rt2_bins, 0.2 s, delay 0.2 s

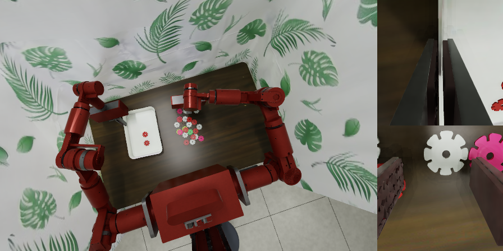R 417 -93 29, 0 6 -100, 17 98 6, 43. L 433 260 36, -35 -13 -93, -8 -98 16, 2. Camera 201 -28 926, 13 -5 -99, -30 -95 1

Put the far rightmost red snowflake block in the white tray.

0 129 127 128 128 128 128 138 128 128 128 128 128 128 255
